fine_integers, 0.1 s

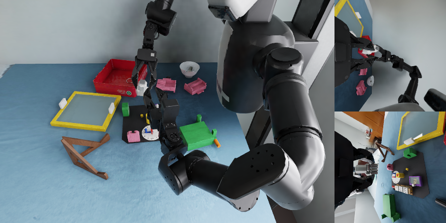R 410 -4 195, 12 76 -64, -99 4 -14, 46. L 364 71 244, 26 -96 13, -96 -27 -9, 24. Camera 315 703 724, -1 -73 -68, -100 1 0
41014,-421,19535,-16815,16464,6356,4575,36437,7126,24353,12553,-10605,15416,2411

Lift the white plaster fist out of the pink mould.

40327,-586,21487,-17617,15154,7616,0,36435,7125,24354,12555,-10595,15414,2411
